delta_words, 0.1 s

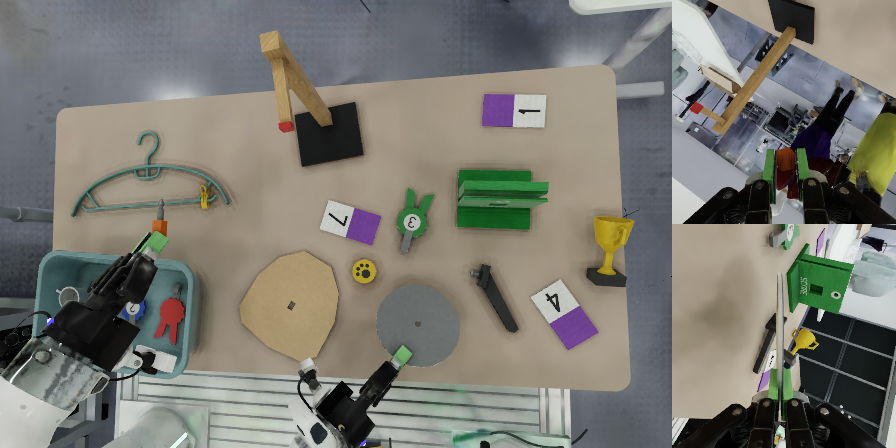R -29 754 -182, 61 42 68, 15 -90 42, 5. L -362 539 9, 34 50 80, -82 57 0, 20. Camera 860, -19 98 6, 98 19 0

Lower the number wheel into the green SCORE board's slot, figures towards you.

R right 20 up 15 away 25 tipnear 6 ccw 1 tipleft 3 close 5 L right 0 close 20
